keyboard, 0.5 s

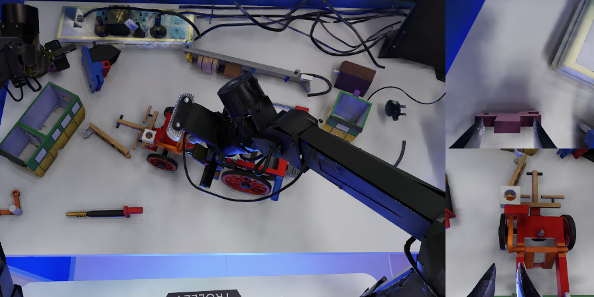R -14 729 305, -64 75 18, 27 0 96, 21. L -339 824 521, -14 88 46, 90 -8 42, 46. Camera 856, 5 92 38, 100 -6 0

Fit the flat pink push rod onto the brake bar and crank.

L> x46
